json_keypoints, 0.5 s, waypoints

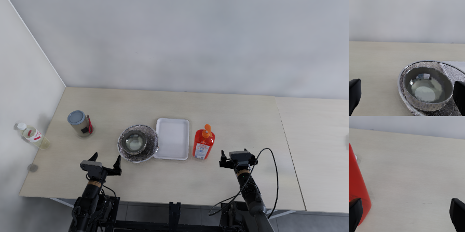R 246 -284 166, 90 7 -43, 10 -99 5, 100. L 180 283 200, 97 -9 -23, -8 -100 3, 100. Camera -142 -16 1055, 54 2 -84, 5 -100 1
{"right": {"points": [137.8, -292.6, 218.2, 239.7, -224.7, 163.4, 251.7, -343.9, 169.6]}, "left": {"points": [63.7, 293.1, 228.3, 175.0, 223.0, 202.0, 184.8, 342.6, 198.4]}}

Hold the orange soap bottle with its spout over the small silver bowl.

{"right": {"points": [165.3, -316.2, 197.7, 232.2, -215.4, 139.9, 287.6, -321.8, 143.1]}}
